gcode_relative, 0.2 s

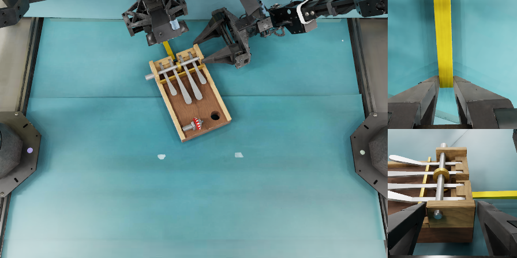R 257 -16 51, -39 91 -13, 92 39 -2, 45. L 328 92 23, -1 -5 -100, -40 92 -5, 12. Camera -134 -1 685, 28 1 -96, 1 -100 0

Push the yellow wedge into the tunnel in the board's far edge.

T1 G91 G1 X-0.3 Y0.1 Z0.0 A0.0 B0.0 C0.0 S0.5
T2 G91 G1 X-2.2 Y-0.7 Z0.6 A0.0 B0.0 C0.0 S0.0
